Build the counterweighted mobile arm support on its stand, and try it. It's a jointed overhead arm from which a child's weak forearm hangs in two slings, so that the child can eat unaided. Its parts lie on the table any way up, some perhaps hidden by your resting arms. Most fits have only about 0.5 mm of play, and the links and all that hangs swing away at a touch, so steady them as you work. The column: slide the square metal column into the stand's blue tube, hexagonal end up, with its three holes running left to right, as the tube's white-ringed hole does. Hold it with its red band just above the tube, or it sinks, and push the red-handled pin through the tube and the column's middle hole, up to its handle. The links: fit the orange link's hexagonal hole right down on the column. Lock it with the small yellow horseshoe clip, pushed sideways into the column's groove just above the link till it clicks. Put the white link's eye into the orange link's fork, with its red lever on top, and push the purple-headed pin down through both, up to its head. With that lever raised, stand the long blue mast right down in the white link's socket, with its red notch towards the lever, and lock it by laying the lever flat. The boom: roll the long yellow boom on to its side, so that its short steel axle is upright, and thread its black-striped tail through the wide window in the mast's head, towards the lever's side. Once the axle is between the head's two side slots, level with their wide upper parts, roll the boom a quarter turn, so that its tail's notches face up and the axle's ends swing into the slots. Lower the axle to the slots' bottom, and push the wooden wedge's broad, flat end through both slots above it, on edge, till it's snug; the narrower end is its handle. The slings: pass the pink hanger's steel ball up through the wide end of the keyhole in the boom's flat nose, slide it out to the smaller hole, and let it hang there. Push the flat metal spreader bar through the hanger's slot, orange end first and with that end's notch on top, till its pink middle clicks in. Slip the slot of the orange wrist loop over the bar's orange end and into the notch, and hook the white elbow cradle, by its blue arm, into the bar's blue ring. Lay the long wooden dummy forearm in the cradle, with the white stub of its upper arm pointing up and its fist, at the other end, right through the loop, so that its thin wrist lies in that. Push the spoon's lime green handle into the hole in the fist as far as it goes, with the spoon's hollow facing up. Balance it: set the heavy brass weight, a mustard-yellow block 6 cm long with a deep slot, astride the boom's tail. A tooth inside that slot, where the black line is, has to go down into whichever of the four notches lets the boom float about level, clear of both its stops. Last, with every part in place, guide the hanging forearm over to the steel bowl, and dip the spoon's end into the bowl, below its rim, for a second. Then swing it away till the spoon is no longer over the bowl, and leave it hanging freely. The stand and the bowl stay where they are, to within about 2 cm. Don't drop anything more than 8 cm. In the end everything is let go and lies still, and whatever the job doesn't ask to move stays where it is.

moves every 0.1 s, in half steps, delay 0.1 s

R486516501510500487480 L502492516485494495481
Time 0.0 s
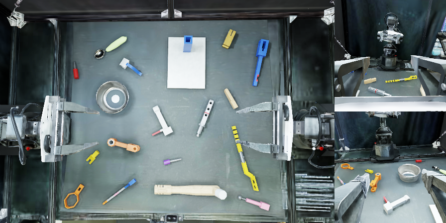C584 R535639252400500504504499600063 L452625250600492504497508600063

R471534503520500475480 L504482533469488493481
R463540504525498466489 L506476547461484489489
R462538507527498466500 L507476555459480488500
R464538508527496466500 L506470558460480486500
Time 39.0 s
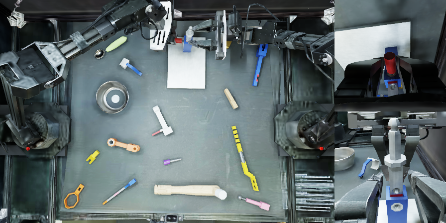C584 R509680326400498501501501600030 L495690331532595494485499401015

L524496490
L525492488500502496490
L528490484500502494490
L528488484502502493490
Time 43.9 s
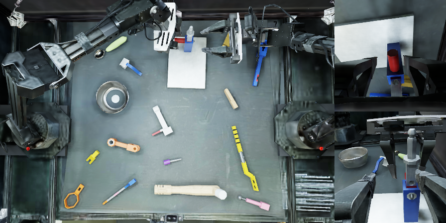C584 R519674318400500497497505600048 L498690329532595493483499401040

R484460416491478493500 L468436511503504497500
R485470429491480495500 L468440513505504496500
R476482434490474491500 L453446506507512497500
R465492434487468488500 L438458495508522499500
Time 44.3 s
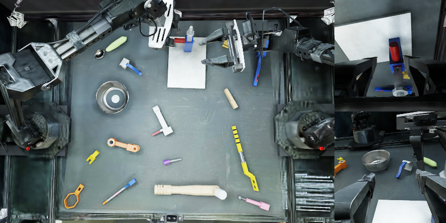C584 R517668306401503485485511598049 L495681329533594494477502403040

R455494436486462486500 L427460484508532499500
R451498436487460484500 L421464480510536498500
R452508439487460479500 L418472477510536498500
R454512439489460477500 L416476473510536498500
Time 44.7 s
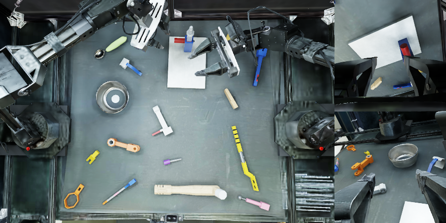C584 R510667296407509464467523592049 L486675325533594492455508411040

R458514437490462474500 L415480471510536498500
R461514440492464473500 L417484469512536497500
R464518441495466470500 L415490465512536497500
R466518442496466469500 L416494462510536498500
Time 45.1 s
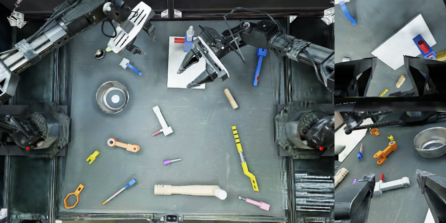C584 R504669287420520444453536580049 L475670318533594491433517428040

R467520444499468466500 L415500460510536498500
R468522446501470465500 L415506458510536498500
R477516464504480477500 L438508475506522500500
R480516465506484478500 L440512472504520500500
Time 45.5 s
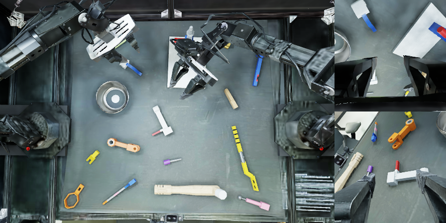C584 R499672278437534430448548570049 L464668310533594490418524449040

R478518466506484472500 L432516464506528500500
R480512471506486478500 L444514473504520500500
R478514466508486477500 L443518471506520498500
R476516466510486472500 L435524461506526498500
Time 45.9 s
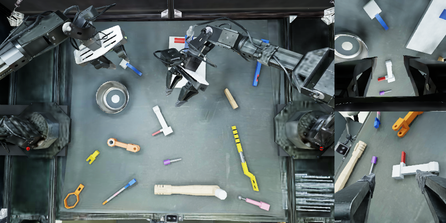C584 R496675273450545426450555567049 L456668304533594489411528465040

R479512474511490478500 L443520471504520500500
R477512468513490478500 L443522469504520500500
R473514470516492474500 L437530460506528500500
R475512475513492480500 L447528469504520500500
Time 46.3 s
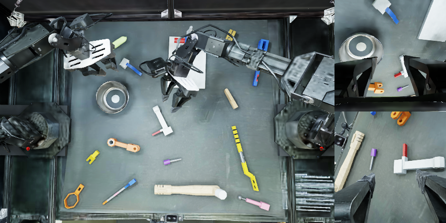C584 R493677269463557427457559568049 L448669297534593489407532484040

R472512472517494478500 L448530467504518500500
R467514472524496473500 L444534462506522500500
R460514469529500471500 L449532469503518501500
R457512463532502472500 L461528479501510502500
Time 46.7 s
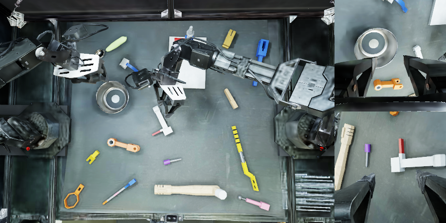C584 R489680265476571434466558574049 L441672290535593489406535502040

R454508465535506475500 L475524491
R451504470537510479500 L483520496
R448500471539514485500 L487518501495496504500
R445496470539516489500 L487518501495496504500
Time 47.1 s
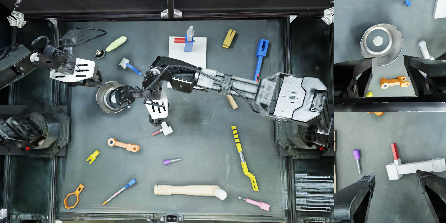C584 R483683260486584448479548585049 L439673288535593489407536506040

R443488469539520495500 L488518503495496504500
R440484468538522498500 L489518500496496506500
R439474466536524505500 L487518501496496506500
R440470463535526508500 L489518500496496506500
